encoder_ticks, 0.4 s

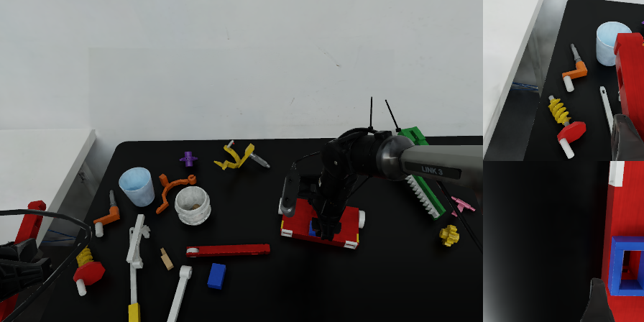R joints 27 117 -76 -4 49 -48, 356 -122 82, 8 -2 -100, 97 -23 8, 49. L joints 8 31 -31 2 42 -4, 199 324 290, 79 11 -61, 14 -99 0, 18. Camera 20 25 635, 68 3 -73, -1 -100 -4
2358,3377,1188,2008,2604,1500,49,2134,2401,1693,2074,2524,2000,18

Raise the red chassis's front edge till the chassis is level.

2355,3411,1199,2004,2557,1504,50,2134,2401,1693,2074,2524,2000,0
